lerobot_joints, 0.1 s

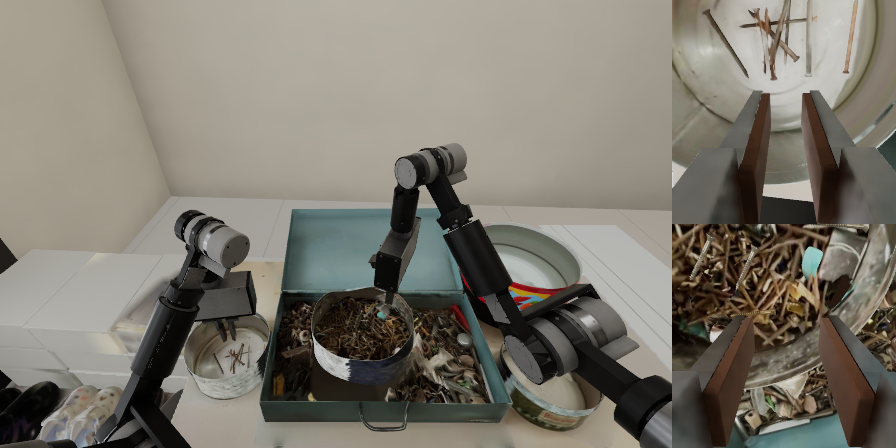R joints 164 -104 -110 -56 19 129 -33, 606 -119 200, 0 0 -100, 90 -44 0, 27. L joints -120 -112 120 -101 3 137 -43, 553 236 128, 0 0 -100, 14 -99 0, 13. Torso joints 372. Base. Camera 130 -2 732, 81 1 -59, 0 -100 0
{"right_j1.pos": 163.9, "right_j2.pos": -104.4, "right_j3.pos": -109.5, "right_j4.pos": -56.3, "right_j5.pos": 19.2, "right_j6.pos": 128.6, "right_j7.pos": -32.7, "right_grip.pos": 37, "left_j1.pos": -119.6, "left_j2.pos": -112.2, "left_j3.pos": 120.4, "left_j4.pos": -100.5, "left_j5.pos": 2.7, "left_j6.pos": 136.9, "left_j7.pos": -43.2, "left_grip.pos": 17, "t1.pos": 372.1, "forward.pos": 0.0, "left.pos": 0.0, "turn_left.pos": 0.0}

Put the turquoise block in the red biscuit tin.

{"right_j1.pos": 163.8, "right_j2.pos": -104.4, "right_j3.pos": -109.5, "right_j4.pos": -56.3, "right_j5.pos": 19.2, "right_j6.pos": 128.6, "right_j7.pos": -32.7, "right_grip.pos": 36, "left_j1.pos": -119.6, "left_j2.pos": -112.2, "left_j3.pos": 120.4, "left_j4.pos": -100.5, "left_j5.pos": 2.7, "left_j6.pos": 136.8, "left_j7.pos": -43.3, "left_grip.pos": 16, "t1.pos": 372.1, "forward.pos": 9.4, "left.pos": 1.6, "turn_left.pos": 0.0}
